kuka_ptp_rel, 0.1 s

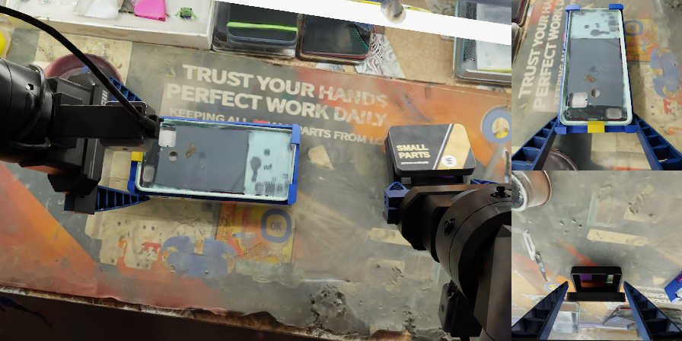R joints -112 -86 100 -139 105 -61 -15, 361 -181 47, 40 7 -91, -17 98 -1, 75. L joints -65 81 -62 -109 -60 -53 -34, 357 135 15, 4 -62 -79, -100 -7 0, 88. Camera 206 -12 789, 19 3 -98, 14 -99 0

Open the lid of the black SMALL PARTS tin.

R: PTP_REL {A1 1.79, A2 -0.13, A3 -1.82, A4 0.46, A5 0.08, A6 -0.10, A7 -1.13}
R: GRIP(55.0)
L: GRIP(75.1)
